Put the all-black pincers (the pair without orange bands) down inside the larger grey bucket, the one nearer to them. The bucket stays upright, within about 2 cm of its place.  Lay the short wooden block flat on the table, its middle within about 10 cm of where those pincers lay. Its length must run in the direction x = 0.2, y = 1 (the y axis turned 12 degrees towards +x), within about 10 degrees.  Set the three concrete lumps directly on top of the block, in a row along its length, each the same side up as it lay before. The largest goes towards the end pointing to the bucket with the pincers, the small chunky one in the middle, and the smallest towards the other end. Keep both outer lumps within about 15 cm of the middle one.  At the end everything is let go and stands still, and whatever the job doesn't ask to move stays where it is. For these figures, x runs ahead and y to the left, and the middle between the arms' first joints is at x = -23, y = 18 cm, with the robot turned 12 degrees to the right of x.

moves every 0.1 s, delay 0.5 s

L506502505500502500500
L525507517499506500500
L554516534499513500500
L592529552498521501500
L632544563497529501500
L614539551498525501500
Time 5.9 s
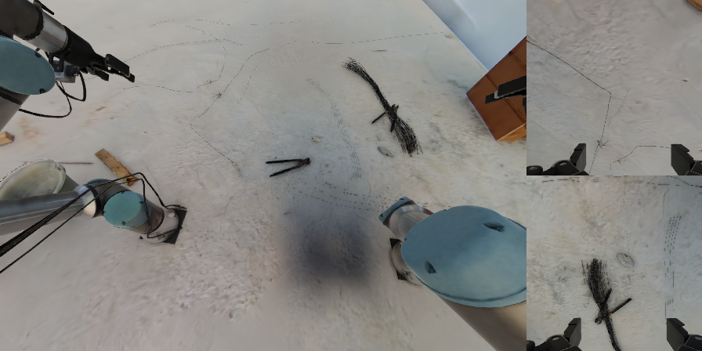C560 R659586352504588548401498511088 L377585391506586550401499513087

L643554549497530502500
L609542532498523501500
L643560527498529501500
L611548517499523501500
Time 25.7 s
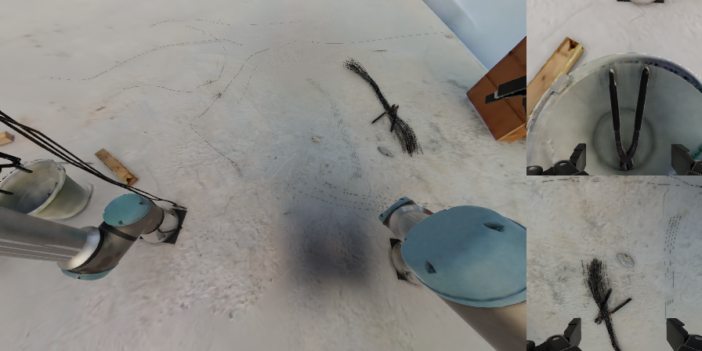C560 R659586352504588548401498511088 L269638325525597498491500400087

L531435548501500504500
L533430552501500504500
L526444541501500503500
L527443542501500503500
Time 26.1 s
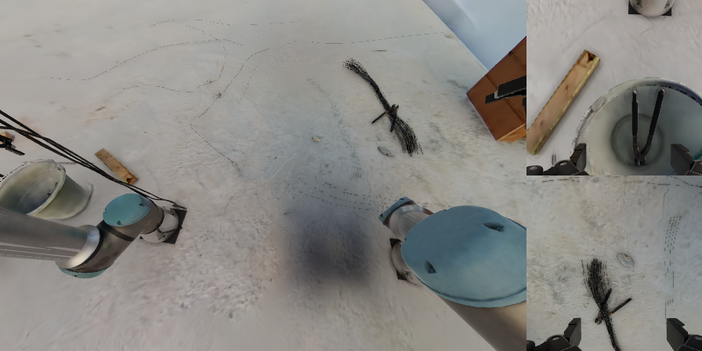C560 R659586352504588548401498511088 L275622335521598498491500400087

L528441543500500504500
L529439544500500504500
L530438545500500504500
L523452534500500503500
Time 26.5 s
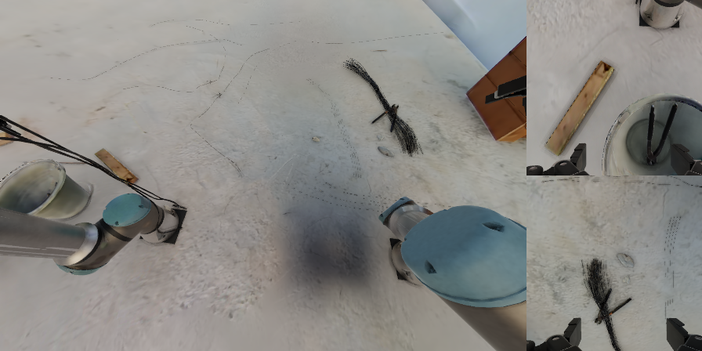C560 R659586352504588548401498511088 L283606347518598498491500400087

L516467523
L509481513
L504491506
L502495503
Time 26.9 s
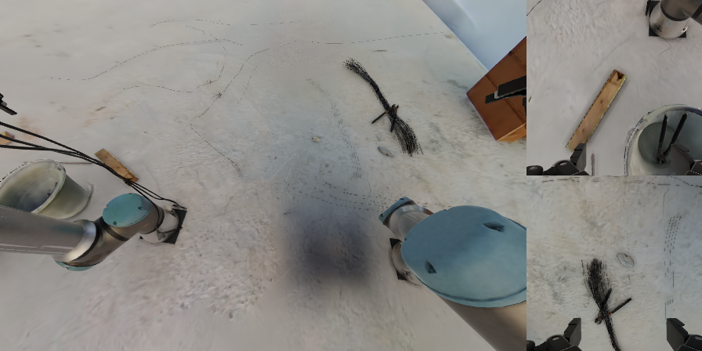C560 R659586352504588548401498511088 L290592357515599498491500400087

L501498501
hold
hold
hold
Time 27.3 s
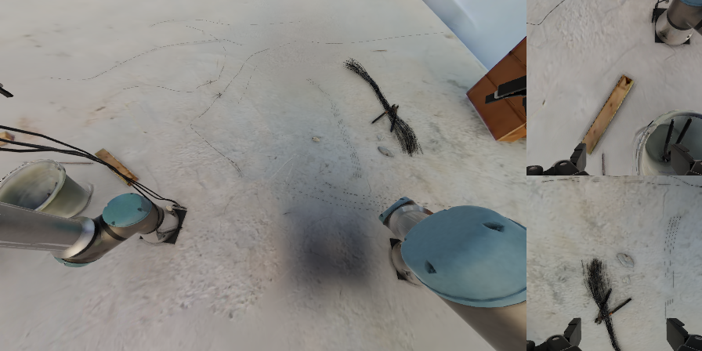C560 R659586352504588548401498511088 L293586361514599498491500400087

L499501499
L499501499
hold
hold
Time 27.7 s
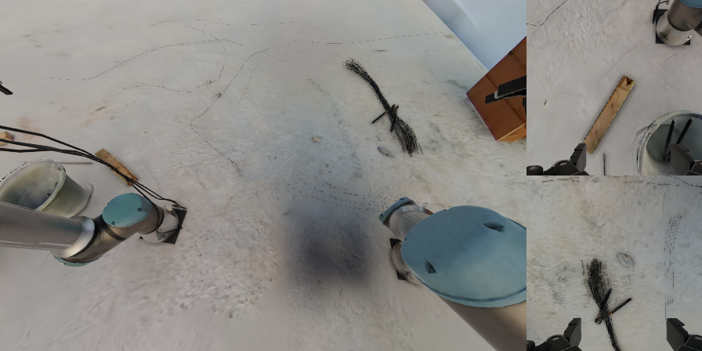C560 R659586352504588548401498511088 L293586362514599498491500400087

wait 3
L499504502
L497515507501503501500
L493533515501506502500
L490554523501510502500
L488576530501513503500
L489596534502517504500
L492613534502519505500
L497625531502521505500
L500599522501517504500
L505603516501518504500
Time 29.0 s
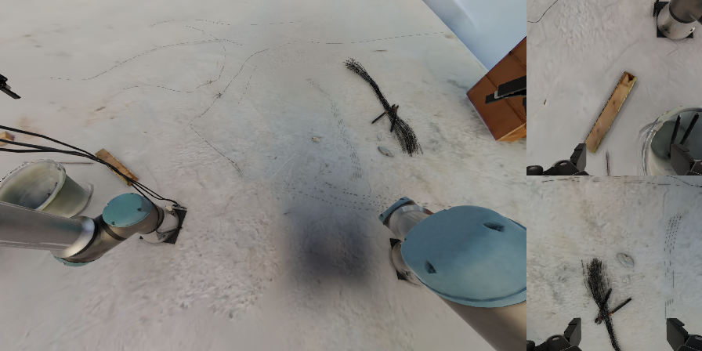C560 R659586352504588548401498511088 L291595365512599499486500401087

L511605510501519504500
L516611504502520505500
L521612497502521505500
L524605491502520505500
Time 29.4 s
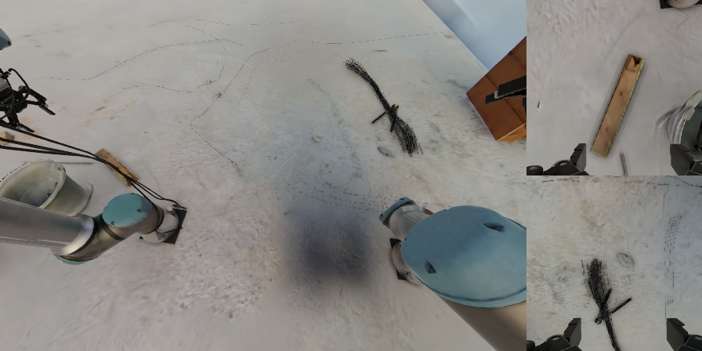C560 R659586352504588548401498511088 L289621373508600499471501404087

L525592486501518504500
L523574485501515504500
L518554487500511503500
L512535491500507502500
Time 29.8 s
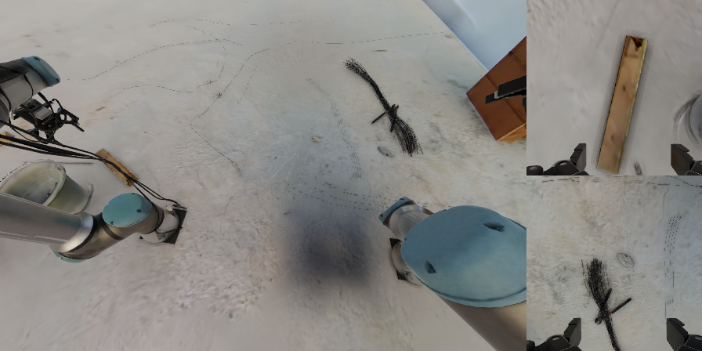C560 R659586352504588548401498511088 L292650375504600499454501411087

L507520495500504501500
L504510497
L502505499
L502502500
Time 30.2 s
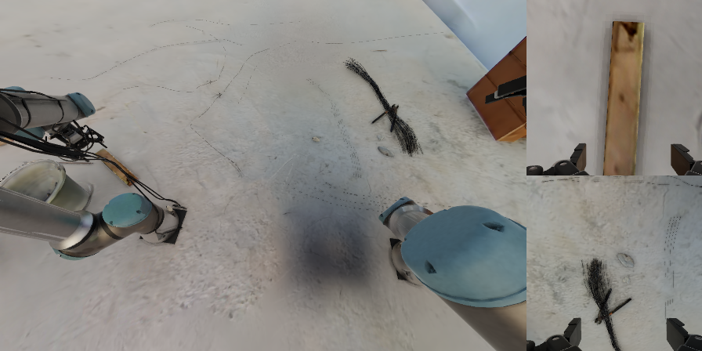C560 R659586352504588548401498511088 L297667372501600500444501417087

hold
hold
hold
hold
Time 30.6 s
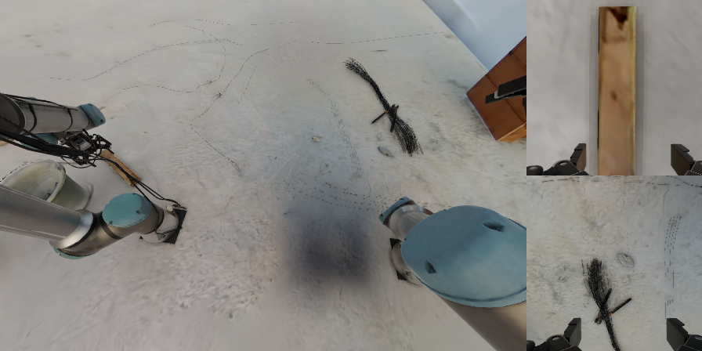C560 R659586352504588548401498511088 L298672371500600500441500419087

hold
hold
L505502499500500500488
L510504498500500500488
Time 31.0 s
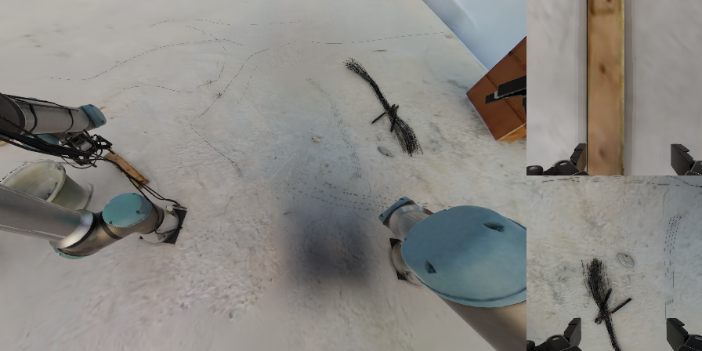C560 R659586352504588548401498511088 L299672371500600500441500419087

L516506497500500500488
L519507496
L520507496
L521508496
L521509496
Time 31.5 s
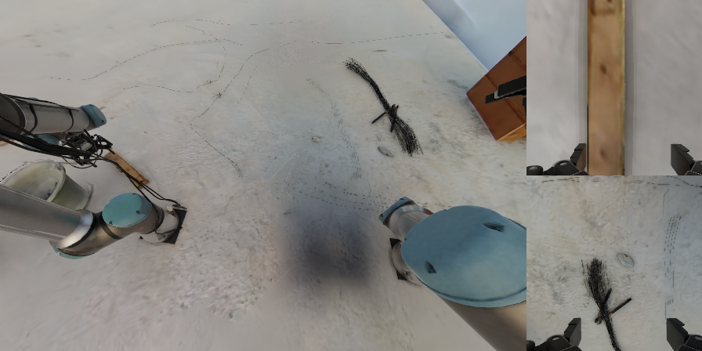C560 R659586352504588548401498511088 L299673371500600500441500419087

L521509496
L521510496
L522510496
L522511496
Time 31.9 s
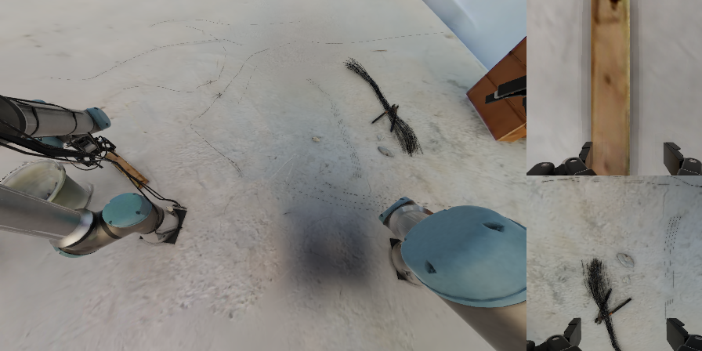C560 R659586352504588548401498511088 L304674370500600500441500419075

L517508497
L513512497
L509515498
L506519499
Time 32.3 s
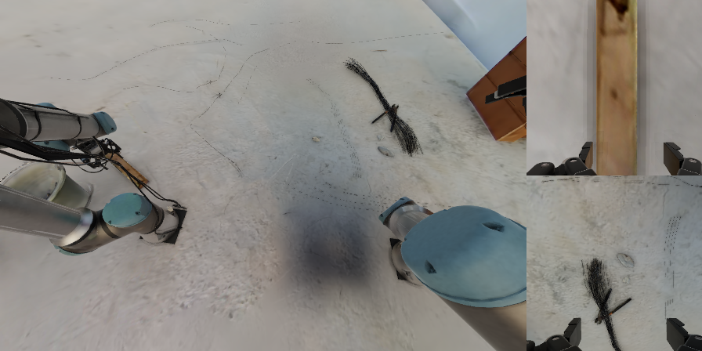C560 R659586352504588548401498511088 L309677369500600500441500419075

L505522499
L504522499
L503520499
L502517499
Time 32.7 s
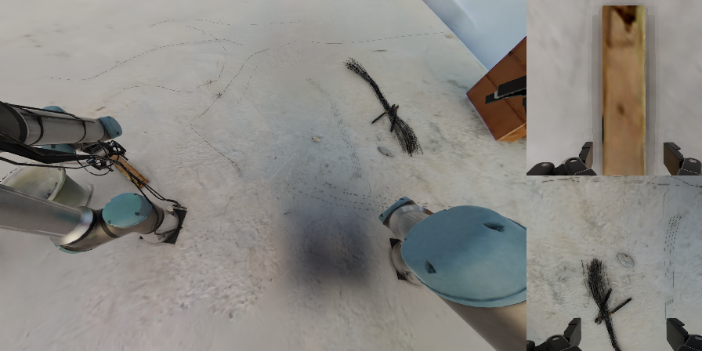C560 R659586352504588548401498511088 L313680368500600500441500419075

L501513499
L500510500
L500504500500500500460
L500500500500500500460
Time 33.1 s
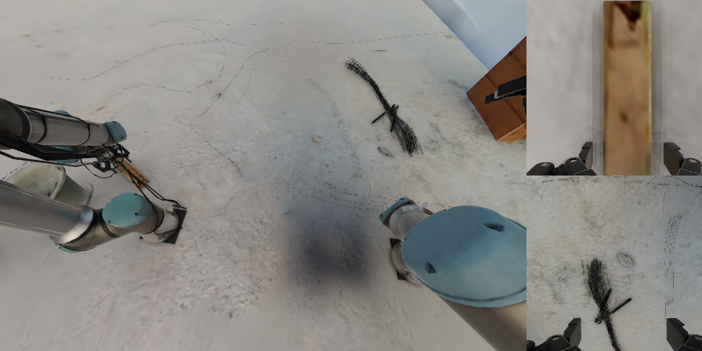C560 R659586352504588548401498511088 L314685368500600500441500419075

L500497500500500500460
L500495500
L500493500500500500460
L499492501500500500460
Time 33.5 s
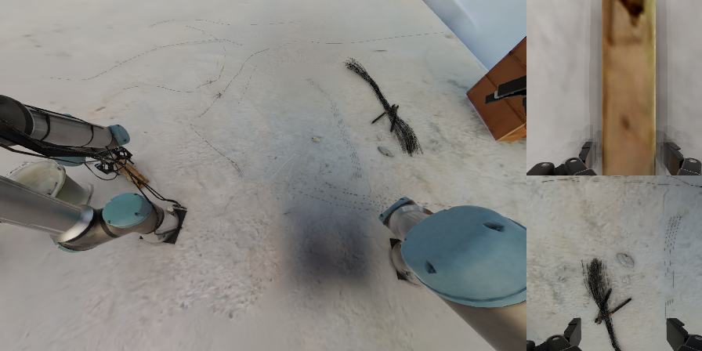C560 R659586352504588548401498511088 L314688368500600500441500419075

L503482502500500500460
L507474504500500500460
L518463507
L529454510
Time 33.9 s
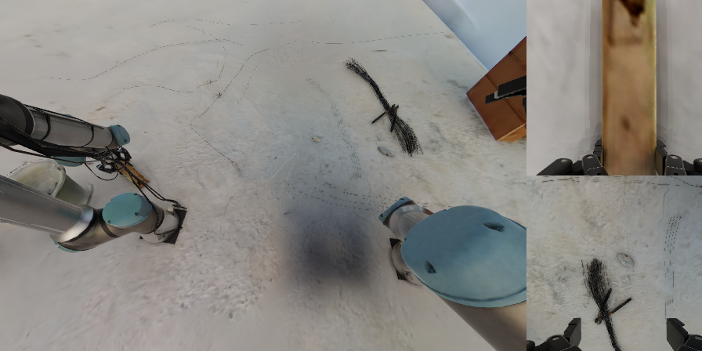C560 R659586352504588548401498511088 L315687367500600500441500419052

L540447514
L547441516
L549441516
L548443515
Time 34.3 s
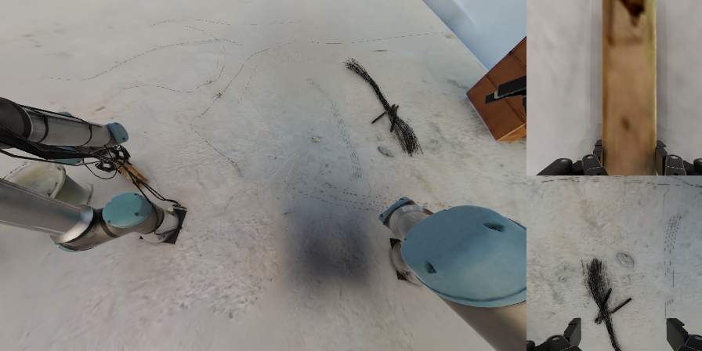C560 R659586352504588548401498511088 L316683368500600499441500419052

L536457511
L524471507
L514483504
L507491503
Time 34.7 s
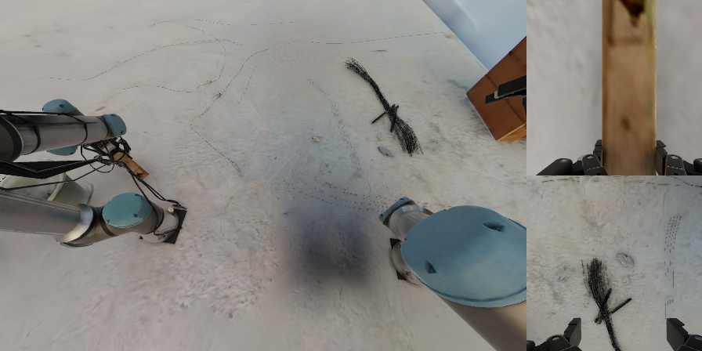C560 R659586352504588548401498511088 L325671371500600499441499419052

L503496502
hold
L498501500
L497503500
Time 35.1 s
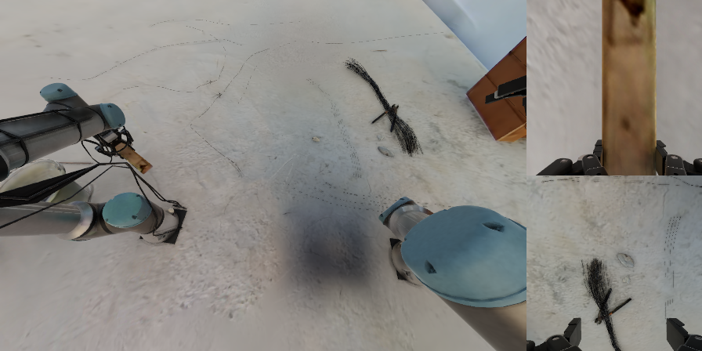C560 R659586352504588548401498511088 L334661373500600499441499419052

L497503499
L497503499
L498502499
L499502499
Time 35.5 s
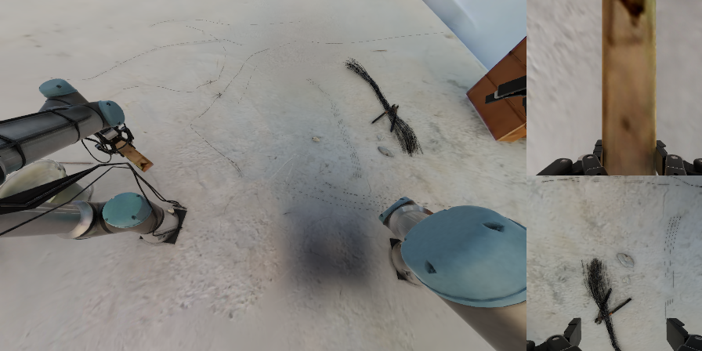C560 R659586352504588548401498511088 L335659374500600499441500419052

hold
hold
hold
hold
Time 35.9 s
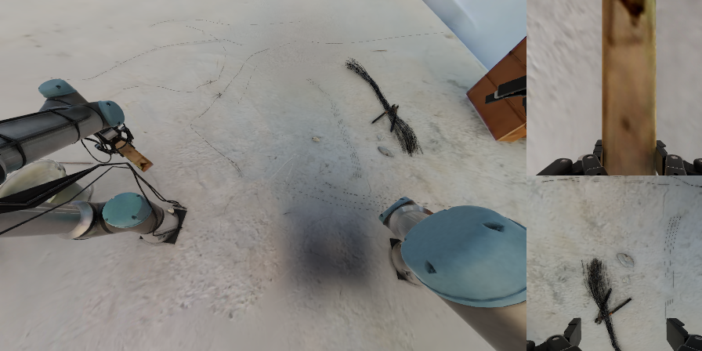C560 R659586352504588548401498511088 L334660374500600500441500419052

hold
L504499503500502500490
L511498513500507500490
L523497529501515500490
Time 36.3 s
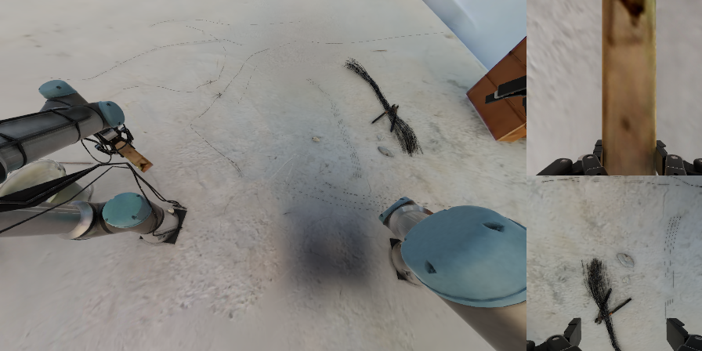C560 R659586352504588548401498511088 L334660374500600499441500419052

L539495547501525500490
L558495565501536500490
L581495580501546500490
L607496590500556500490
L590497571500546500490
L611499572500552500490
L634502568500557500490
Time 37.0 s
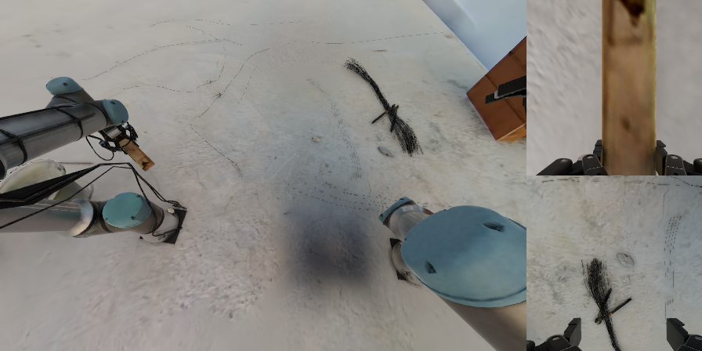C560 R659586352504588548401498511088 L341659381500600500430500428052

L612502553501547500490
L639505550501555500490
L606504534501541500490
L637508529501550500490
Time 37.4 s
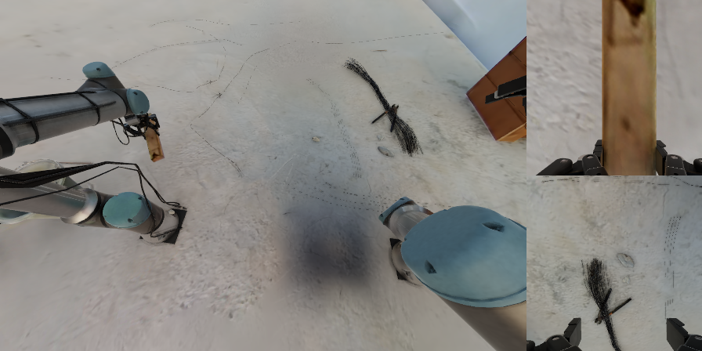C560 R659586352504588548401498511088 L366659402500600499405500468052

L606506519500538500490
L640510512500549500490
L609508506500537500490
L643513495500548500490
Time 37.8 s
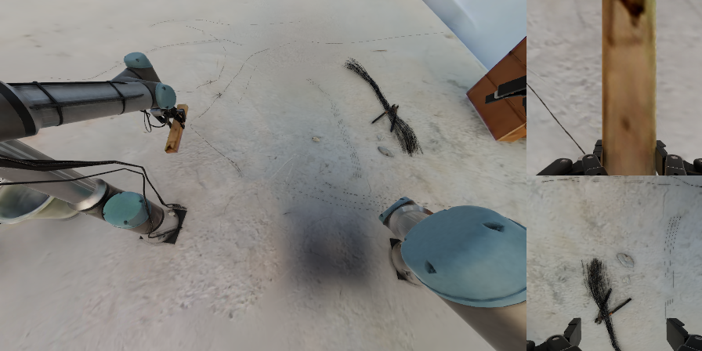C560 R659586352504588548401498511088 L393659412500600500400500505052

L611511492500537500490
L642515478500547500490
L610512479500537500490
L637517462500546500490
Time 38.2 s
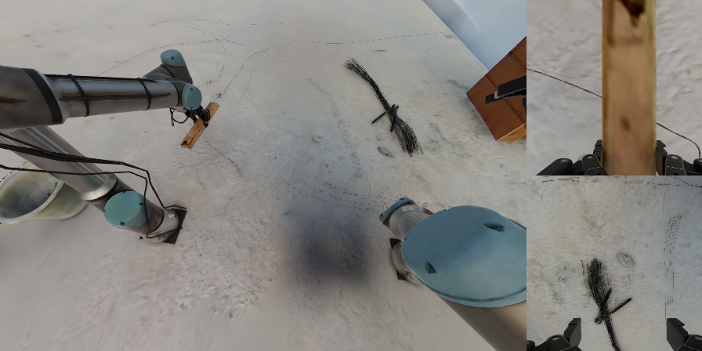C560 R659586352504588548401498511088 L422661417500600500408500540052

L604514468500535499490
L626518450500543499490
L596514459500533499490
L614518441500539499490
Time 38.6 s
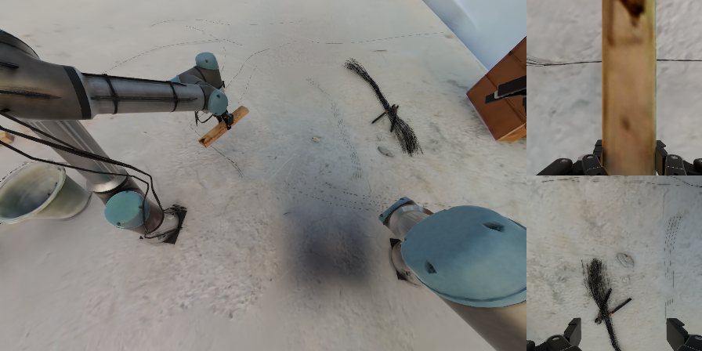C560 R659586352504588548401498511088 L452664413500600499428500569052

L622522426501543500490
L598518437501535500490
L599520428501537500490
L590519428500535500490
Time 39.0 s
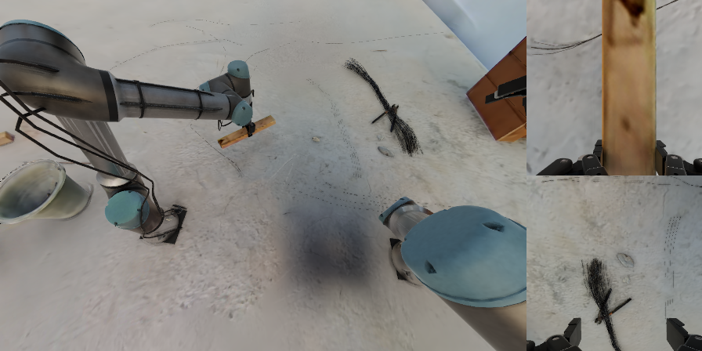C560 R659586352504588548401498511088 L480668404500600499454500589052

L580518430500532500490
L564515442500525500490
L543510460500517499490
L525506476500510499490
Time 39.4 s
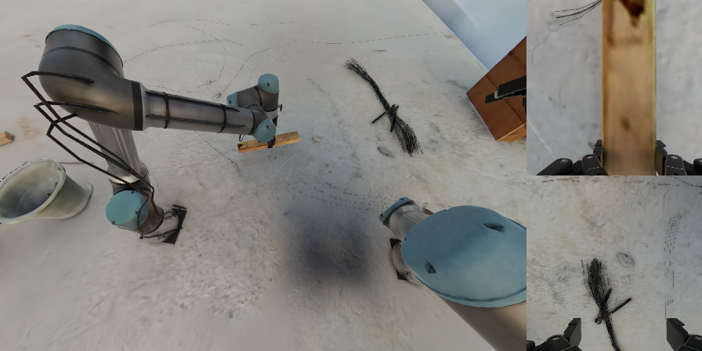C560 R659586352504588548401498511088 L505673388500600500484500599052

L514503488500505499490
L507501494
L504500497
L503500499
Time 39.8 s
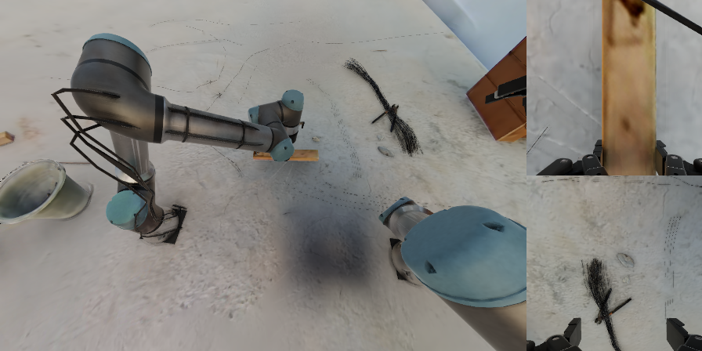C560 R659586352504588548401498511088 L523677372499600500508500600052

hold
hold
hold
hold
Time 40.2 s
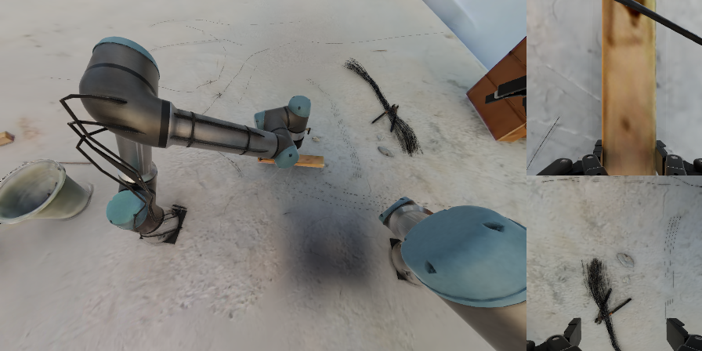C560 R659586352504588548401498511088 L525678369500600500512500599052

hold
hold
L499506500
L499512500
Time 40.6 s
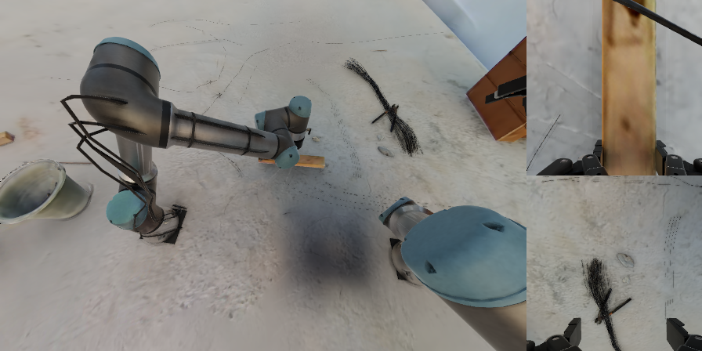C560 R659586352504588548401498511088 L526678369500600500513500599052

L499518500
L498522500
L498521500
L498519500
L498517500
L498513500
L499510500
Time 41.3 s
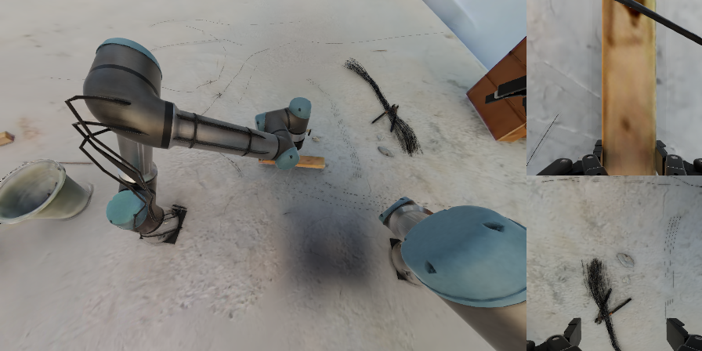C560 R659586352504588548401498511088 L526681369501600500513500599052

L499507500500500501535
L499505501500500501535
L499503500500500501535
L499502501500500501535
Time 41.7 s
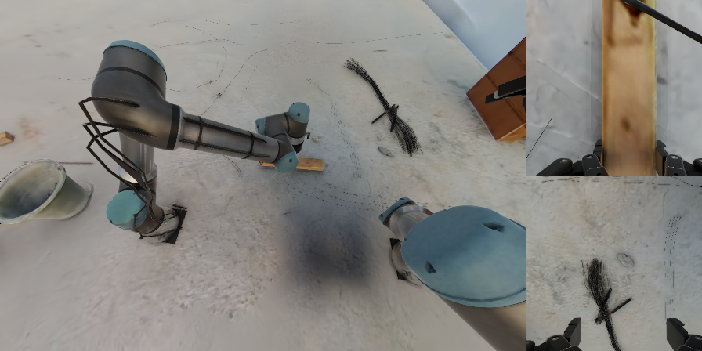C560 R659586352504588548401498511088 L526685369500600500513500599052

L499501501500500501530
L499501500500500500515
hold
hold
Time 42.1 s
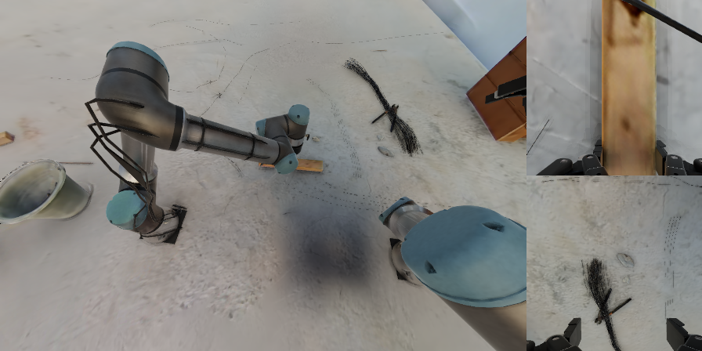C560 R659586352504588548401498511088 L526686369500600500513500599056

hold
hold
hold
hold
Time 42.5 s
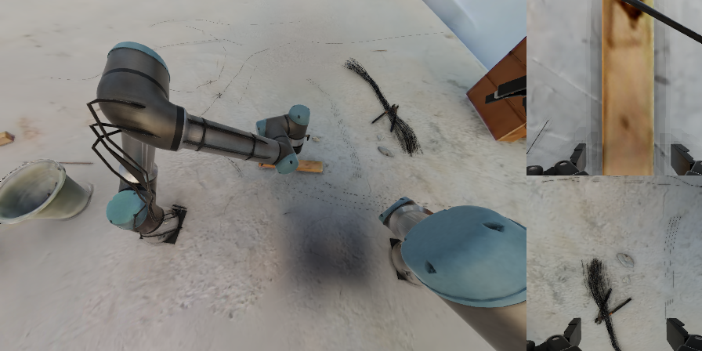C560 R659586352504588548401498511088 L526686369500600500513500599087

hold
L499485501
L497472501
L487454502
L478440503
L464431504
L451427505
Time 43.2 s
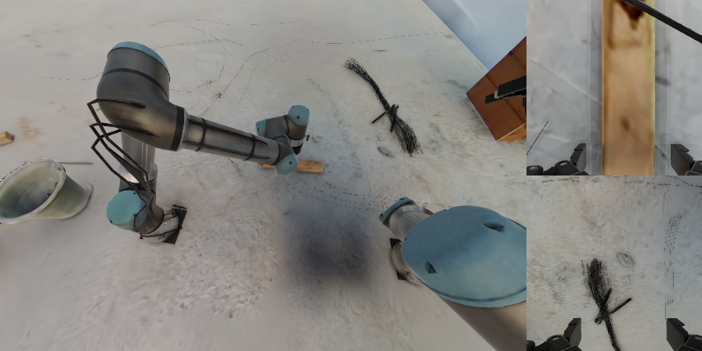C560 R659586352504588548401498511088 L526686369500600500513500599087

L441427506
L452444505
L450444505
L448443505
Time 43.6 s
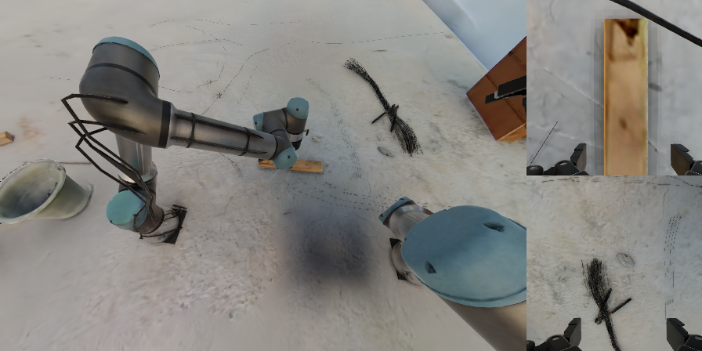C560 R659586352504588548401498511088 L521673370500600500513500599087

L442438506
L437433507
L450447505
L448446505
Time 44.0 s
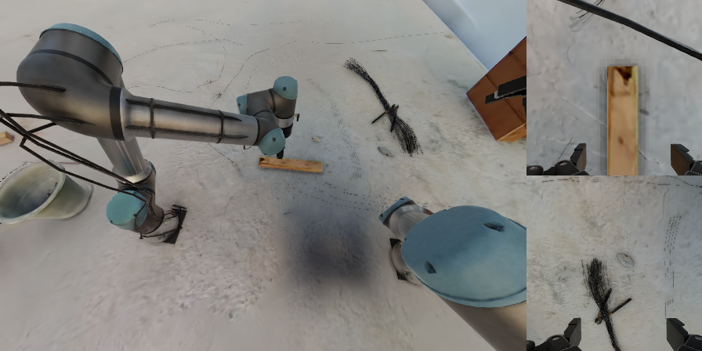C560 R659586352504588548401498511088 L510659371500600500513500599087

L447444505
L441438506
L437432507
L451446505
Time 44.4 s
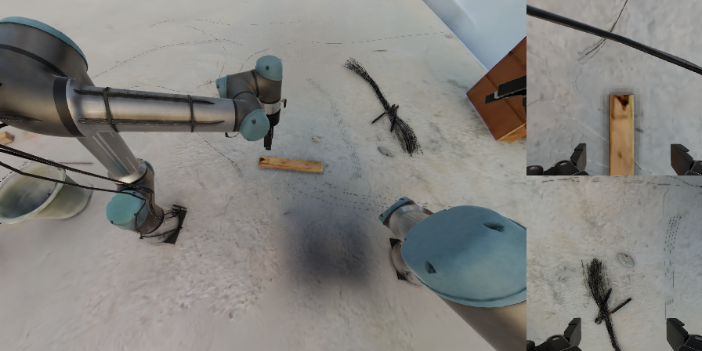C560 R659586352504588548401498511088 L497644373500600500513500599087

L449444505
L448443505
L442437506
L441435507
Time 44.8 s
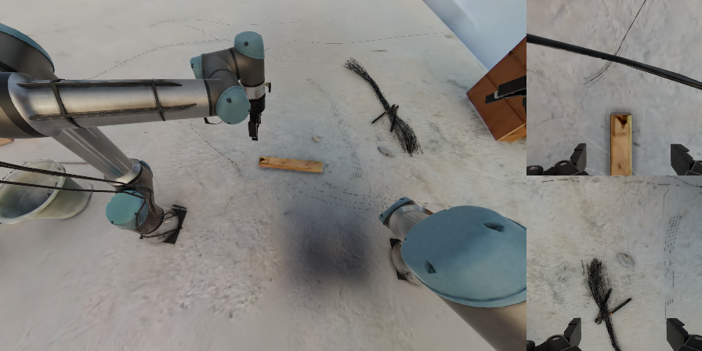C560 R659586352504588548401498511088 L482628375500600500513500599087

L442436507
L457452505
L471468503
L484482501
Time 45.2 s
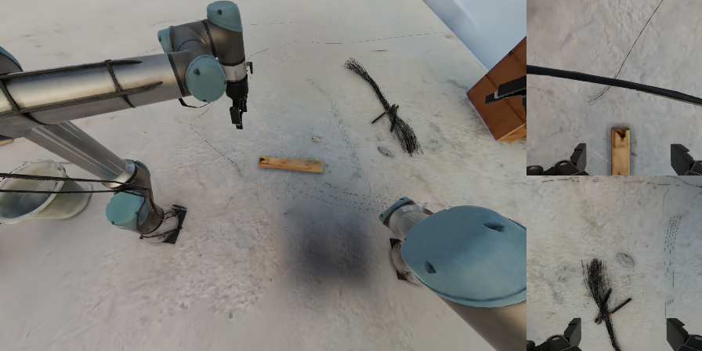C560 R659586352504588548401498511088 L471617376500600500513500599087

L492491500
L497495500
L499497500
hold
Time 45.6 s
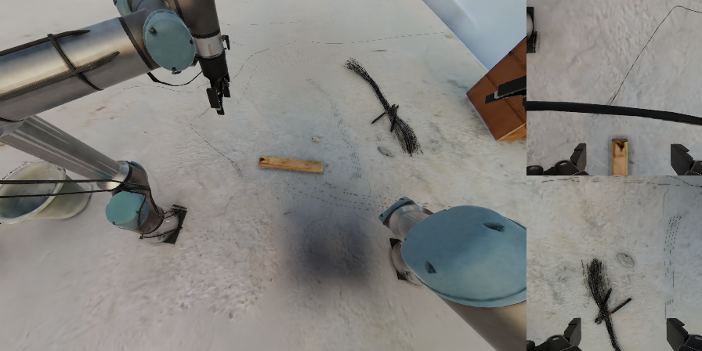C560 R659586352504588548401498511088 L459603378500600500513500599087

hold
hold
hold
hold
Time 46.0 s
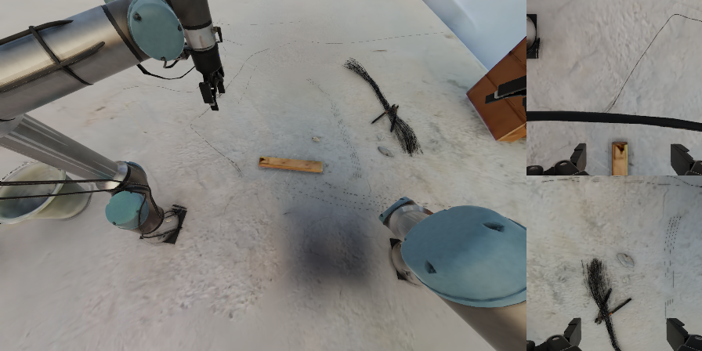C560 R659586352504588548401498511088 L457601378500600500513500599087

hold
R502504503499499500500
R508516513496496500500
R515535527492491499500
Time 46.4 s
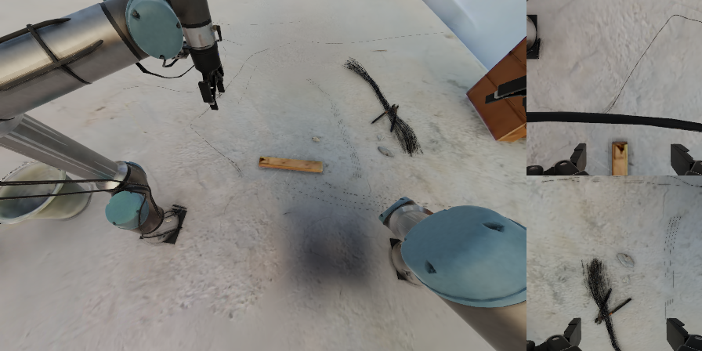C560 R659586352504588548401498511088 L457600378500600500513500599087

R520559544488484498500
R520587561483478497500
R514614574479473496500
R508596560483477497500
R497614563481475496500
R485630562480472495500
R484606548484477495500
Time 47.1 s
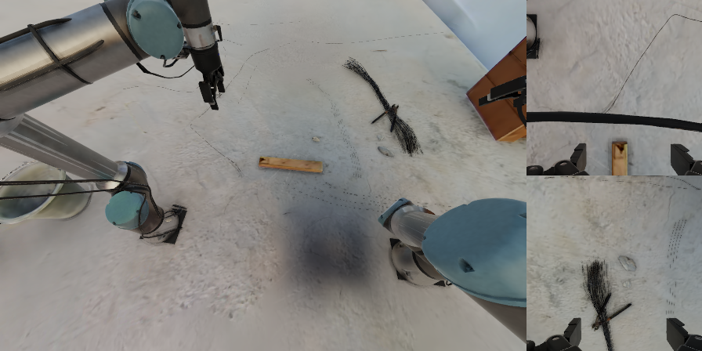C560 R663595359501591542400500503088 L457601378500600500513500599087

R474621547483475494500
R465627540483474494500
R470602529487479495500
R465604523487479495500
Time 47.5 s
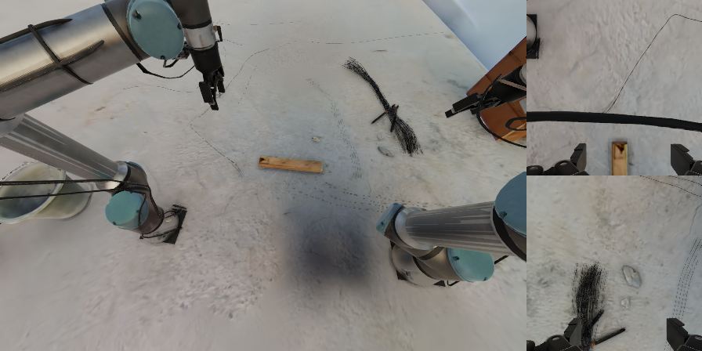C560 R665625377496597524402501479088 L457601378500600500513500599087

R466594516488481495500
R470578511490484496500
R478555506493489497500
R486534503496493498500
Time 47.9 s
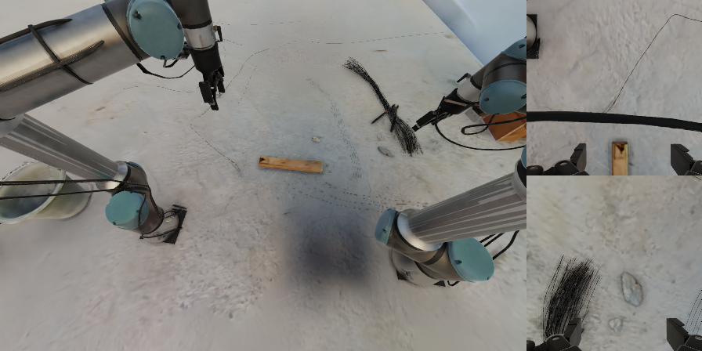C560 R660650387496599511408501461088 L457601378500600500513500599087

R492518501498496499500
R496509500
R498505500
R499503500
